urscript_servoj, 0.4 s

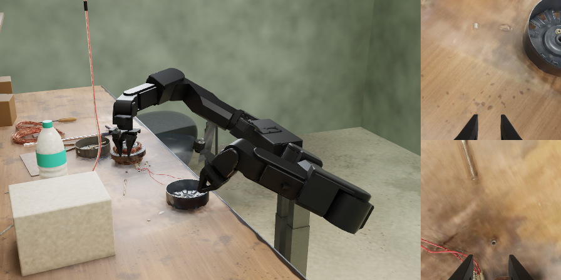R joints -121 35 116 -80 -114 22 79, 610 -174 86, 9 12 -99, 88 -48 2, 27. L joints 120 -80 -92 109 112 -17 -75, 473 306 142, 41 -49 -77, -77 -64 -1, 18. Torso joints 80. Base. Camera 883 1510 750, -32 -88 -34, -94 34 0
servoj([-2.1139, 0.6119, 2.0200, -1.4007, -1.9844, 0.3900, 1.3822]) # right
rq_move(187) # right
servoj([2.0901, -1.3901, -1.6067, 1.9002, 1.9535, -0.2929, -1.3095]) # left
rq_move(209) # left
set_torso([0.080])
set_base([0.000, 0.000, 0.0000])

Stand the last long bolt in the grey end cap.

servoj([-2.0736, 0.5055, 2.0123, -1.3572, -1.9896, 0.4637, 1.3716]) # right
rq_move(185) # right
